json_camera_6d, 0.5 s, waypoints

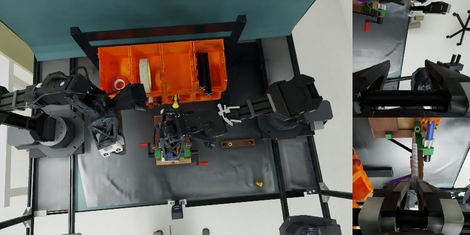R -40 69 764, -27 24 93, 3 97 -24, 7. L -144 65 631, 26 60 75, 25 71 -66, 54. Camera 1043, 0 -22 -98
{"right": {"position": [-0.040, 0.069, 0.764], "rotation": [0.962, 0.034, 0.269, 0.032, 0.971, -0.235], "gripper": 0.007}, "left": {"position": [-0.144, 0.065, 0.631], "rotation": [0.931, -0.362, -0.038, 0.250, 0.712, -0.657], "gripper": 0.054}}

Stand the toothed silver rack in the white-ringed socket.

{"right": {"position": [-0.043, 0.071, 0.767], "rotation": [0.965, 0.034, 0.259, 0.027, 0.973, -0.230], "gripper": 0.000}, "left": {"position": [-0.144, 0.065, 0.631], "rotation": [0.935, -0.352, -0.045, 0.238, 0.716, -0.657], "gripper": 0.055}}
